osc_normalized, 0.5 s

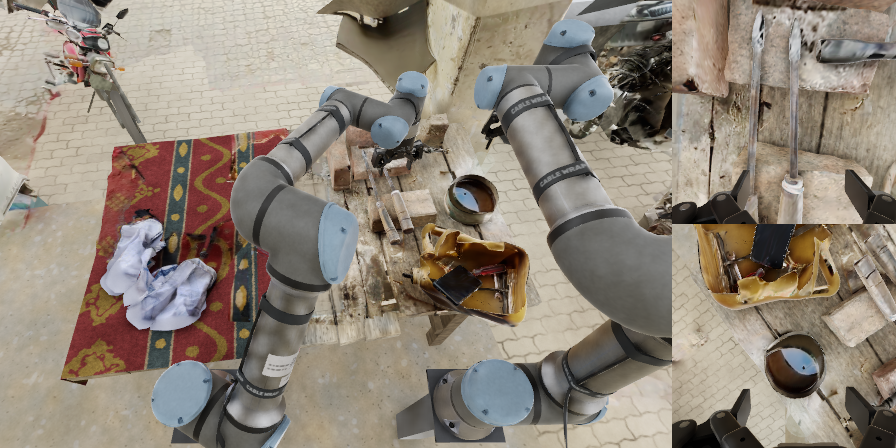R 549 -427 311, -1 0 -100, 45 90 0, 87. L 632 -173 146, 0 0 -100, 24 -97 0, 87. Camera -106 16 990, 54 -1 -84, 0 -100 1

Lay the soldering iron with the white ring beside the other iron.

[0.000, 0.000, 0.000, 0.000, 0.000, 0.000, -1.00, -0.194, 0.009, 0.179, 0.026, -0.102, -0.044, -0.99]
